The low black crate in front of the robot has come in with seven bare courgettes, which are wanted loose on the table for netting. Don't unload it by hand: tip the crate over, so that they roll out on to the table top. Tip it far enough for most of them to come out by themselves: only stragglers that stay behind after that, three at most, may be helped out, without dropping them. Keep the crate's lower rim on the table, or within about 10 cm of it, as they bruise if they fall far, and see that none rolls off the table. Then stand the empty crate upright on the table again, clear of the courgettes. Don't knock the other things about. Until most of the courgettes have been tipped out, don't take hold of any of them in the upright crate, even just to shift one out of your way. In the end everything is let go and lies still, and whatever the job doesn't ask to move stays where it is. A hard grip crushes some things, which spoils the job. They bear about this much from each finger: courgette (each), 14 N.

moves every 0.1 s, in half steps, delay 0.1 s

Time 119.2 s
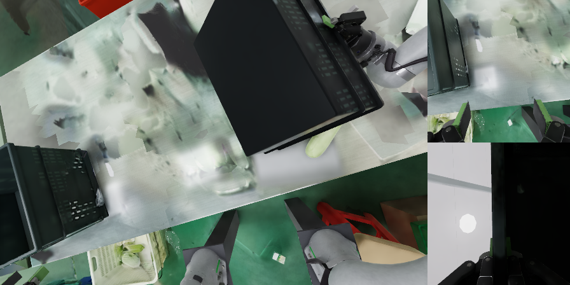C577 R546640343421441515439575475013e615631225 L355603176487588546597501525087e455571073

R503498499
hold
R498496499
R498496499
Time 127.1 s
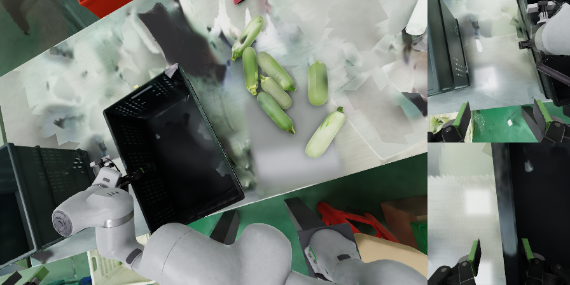C577 R375680233488596526592502538059e498601187 L355603176487588546597501525087e455571073

R505496515505500498500
R504496517505500498500
R504496517507500498500
R504496517507500498500
R504496517507500498500
R504496517507500498500
R504496517507500498500
R504496517507500498500
R504496517507500498500
R504496517507500498500
R504474517507500498500
R505452515507500498500
R505408510507500498500
R507364509507500498500
R507328503509500499500
R510300497513498501500
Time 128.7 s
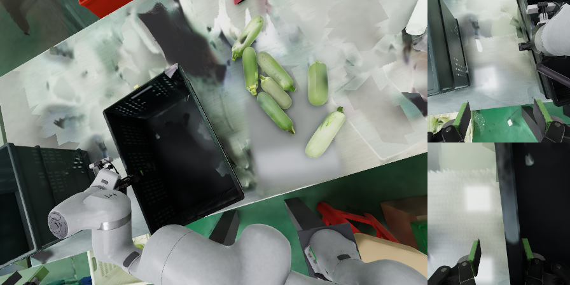C577 R375677230489597523593502537059e498600187 L355603176487588546597501525087e455571073

R513310488514496501500
R519332479514496501500
R519374495515496499500
R519406512515498499500
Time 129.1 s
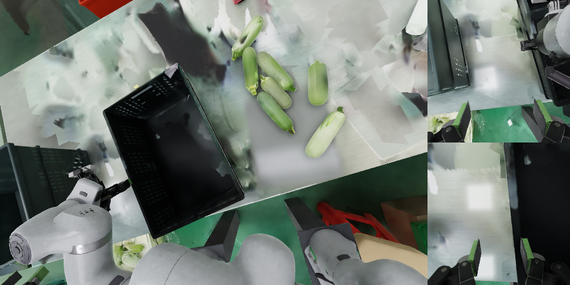C577 R374659223488597523593502538059e499595184 L355603176487588546597501525087e455571073

R520428527513500499500
R520436536513500499500
R520434538513500501500
R518432537514500501500
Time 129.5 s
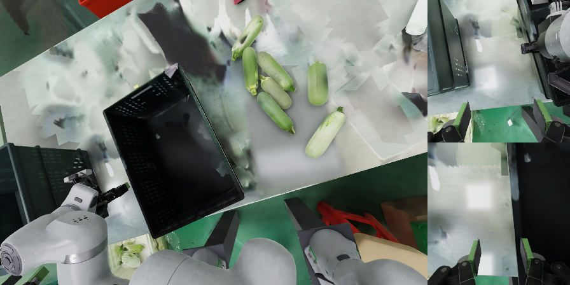C577 R375657221489597523592502538059e500593182 L355603176487588546597501525087e455571073

R517436534513500501500
R514450525511498500500
R511470511507498498500
R504492501
